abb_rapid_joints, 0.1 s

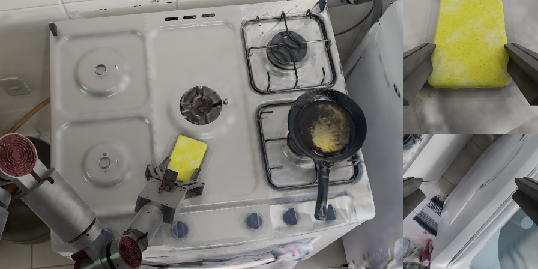R joints 136 -26 -88 -121 84 129 11, 317 -471 130, 29 0 -96, 62 -76 19, 82. L joints 7 88 40 -116 -18 82 -132, 367 59 14, 64 -32 -70, -44 -90 1, 63. Camera 7 53 1147, 36 -4 -93, -11 -99 0
T_ROB_R: MoveAbsJ [135.6,-26.2,-88.4,-121.2,83.7,128.8,11.4], vmax, fine, tool0;
T_ROB_R: g_MoveTo 82.3;
T_ROB_L: MoveAbsJ [6.7,87.6,40.4,-115.8,-18.4,81.6,-132.3], vmax, fine, tool0;
T_ROB_L: g_MoveTo 63.3;

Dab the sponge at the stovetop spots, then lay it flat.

T_ROB_L: MoveAbsJ [7.7,85.7,39.0,-117.1,-17.3,81.2,-129.7], vmax, fine, tool0;
T_ROB_L: g_MoveTo 56.4;
